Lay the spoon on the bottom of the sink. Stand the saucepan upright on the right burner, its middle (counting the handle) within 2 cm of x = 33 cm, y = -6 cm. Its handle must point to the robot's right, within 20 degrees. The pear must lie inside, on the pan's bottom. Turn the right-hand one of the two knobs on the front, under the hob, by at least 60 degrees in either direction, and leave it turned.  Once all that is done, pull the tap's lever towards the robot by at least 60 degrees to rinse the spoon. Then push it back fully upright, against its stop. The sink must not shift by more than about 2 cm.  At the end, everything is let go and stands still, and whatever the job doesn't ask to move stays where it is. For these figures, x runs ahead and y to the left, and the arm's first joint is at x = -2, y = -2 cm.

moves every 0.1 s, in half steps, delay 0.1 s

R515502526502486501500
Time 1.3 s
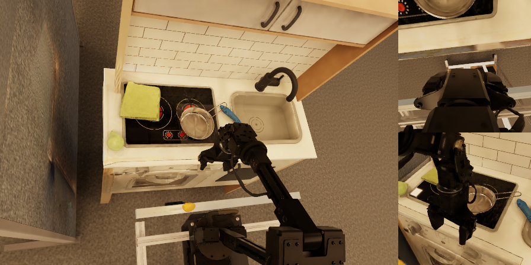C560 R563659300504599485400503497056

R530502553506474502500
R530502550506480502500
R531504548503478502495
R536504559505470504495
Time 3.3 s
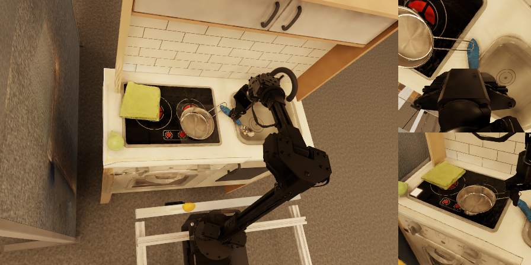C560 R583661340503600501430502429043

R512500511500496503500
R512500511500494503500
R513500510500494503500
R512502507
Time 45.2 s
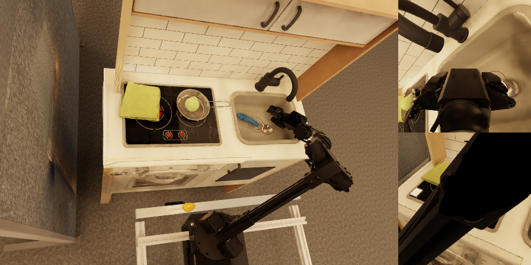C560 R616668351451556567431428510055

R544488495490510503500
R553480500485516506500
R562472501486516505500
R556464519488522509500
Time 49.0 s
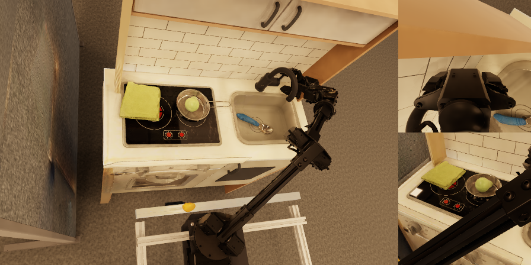C560 R622660378460565565452425545055

R502508497502502501494
R500510487508502509486
R501510478517506518489
R503514472521508526485
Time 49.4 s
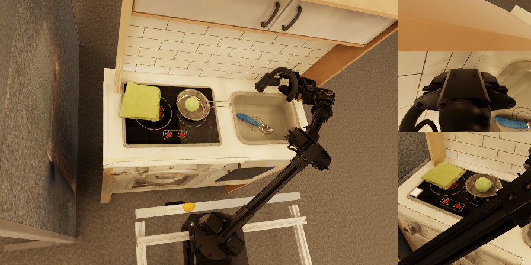C560 R621661378458560568453421541045

R502514471522508531487
R505512476512508524490
R506518482510506520489
R505520484514506521491
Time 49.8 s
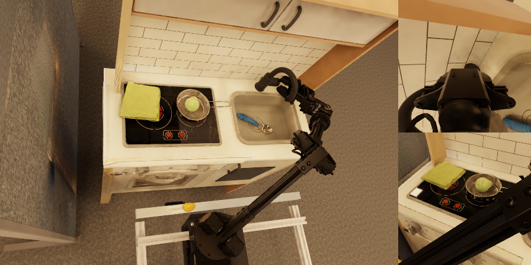C560 R621660376451542577467410529032

R505524484513506522494
R504530485509506522500
R502534487509504522500
R501534488509504522500
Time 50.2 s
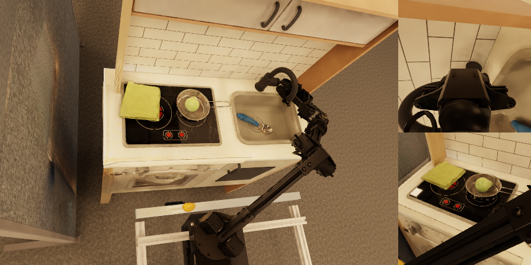C560 R620660375448526581481404518026

R504534488507504518500
R503532490501504508500
R503528492496504505500
R503526492495504504500
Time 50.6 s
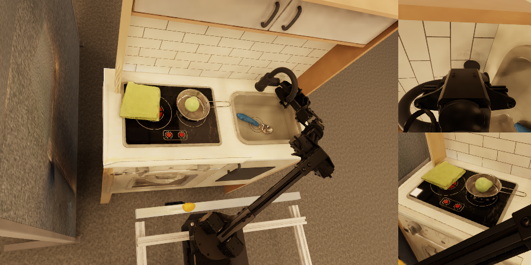C560 R621661374447516583489401512026

R502522494495502504500
R502522494495502504500
R502516494
R501510496
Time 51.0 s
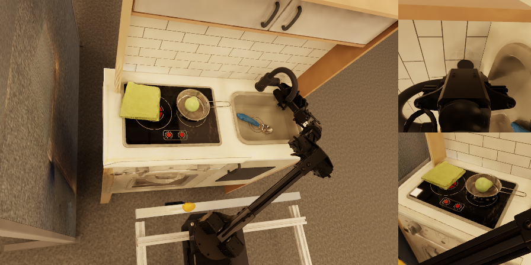C560 R621664374447517583490401514026

R502504497
R501504498
hold
hold
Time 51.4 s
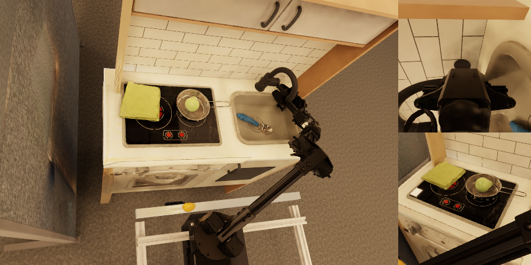C560 R621665373447517583491401514026

hold
hold
R496490502
R492484504
R492470504
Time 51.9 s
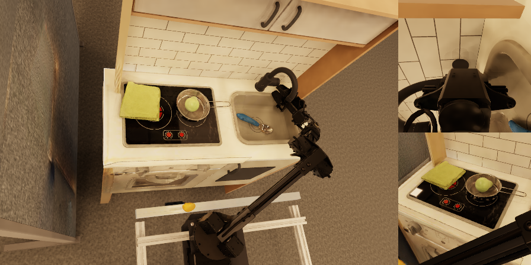C560 R620665373447518583491402515026

R494454505
R496454505
R500456507
R498462509
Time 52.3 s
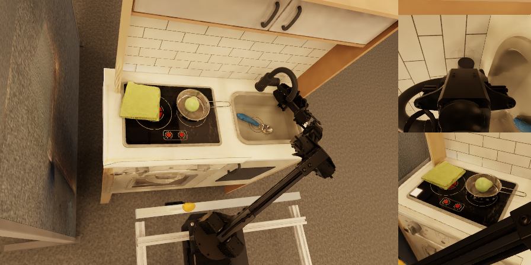C560 R620662373448519583492402517025

R497464510
R498464513
R497458518507500498500
R497458520508500496500
